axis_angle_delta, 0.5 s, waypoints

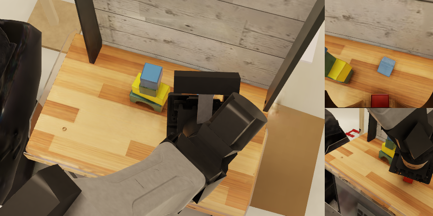R 289 -89 20, 68 18 -71, 26 -97 0, 55. Camera 40 -103 753, 35 11 -93, 30 -96 0

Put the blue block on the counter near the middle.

position: -1.4 -0.3 3.5; rotation: -0.15 -0.18 -0.97 0.3; gripper: 5.4
